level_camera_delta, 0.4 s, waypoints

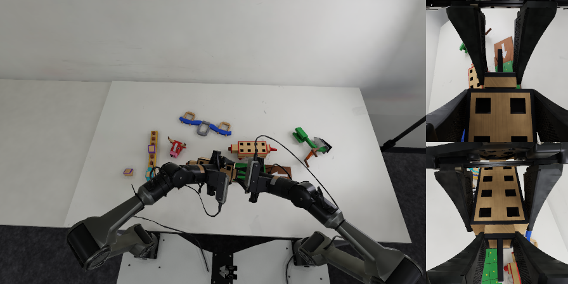R 80 741 282, -72 53 46, 15 -52 84, 31. L 49 747 292, 72 63 27, -15 53 -83, 63. Camera 996, -1 88 48, 100 1 0

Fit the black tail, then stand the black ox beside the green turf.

R500500499500500500529 L498502501501501501459
